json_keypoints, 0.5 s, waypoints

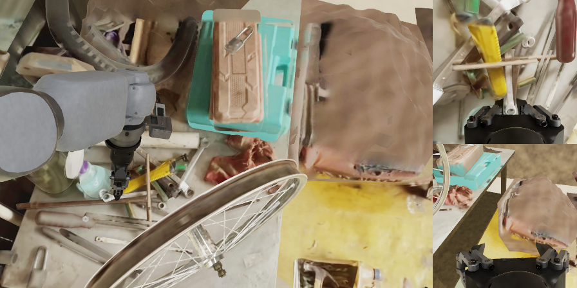R 297 -343 133, 77 19 -61, 26 -97 3, 90. L 451 250 22, -38 20 -90, -91 -26 33, 23. Camera 211 -10 911, 40 5 -91, 12 -99 0
{"right": {"points": [204.7, -366.2, 205.3, 283.1, -290.4, 130.9, 311.7, -396.4, 134.2]}, "left": {"points": [497.1, 226.1, 130.5, 431.6, 244.1, 29.3, 470.7, 255.3, 15.1]}}

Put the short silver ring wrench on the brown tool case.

{"left": {"points": [495.0, 227.4, 127.2, 440.2, 248.4, 22.1, 458.3, 253.5, 15.5]}}
